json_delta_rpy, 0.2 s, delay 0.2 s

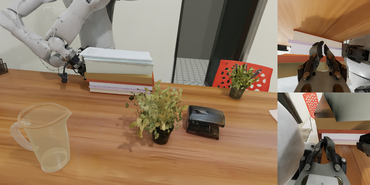R 118 68 46, -10 97 -22, 100 10 0, 0. L 228 63 51, -25 53 -81, -85 -52 -8, 0. Camera 1110 466 498, -86 -12 -50, -16 99 4

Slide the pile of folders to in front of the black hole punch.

{"right": {"position": {"x": 0.4, "y": 2.3, "z": 0.6}}, "left": {"position": {"x": 0.2, "y": 2.4, "z": 0.1}}}
